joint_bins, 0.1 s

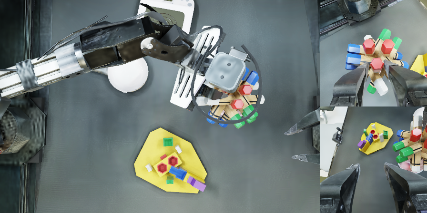R joints -22 -51 39 34 62 -28, -24 -217 305, -24 73 -64, 97 14 -21, 37. L joints 19 19 -19 -35 56 55, 87 -102 261, -28 -68 -68, -91 42 -4, 21. Camera 7 -5 863, 7 6 -100, 0 -100 -6

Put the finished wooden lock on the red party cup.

140 123 131 115 122 138 153 128 129 130 125 125 131 0
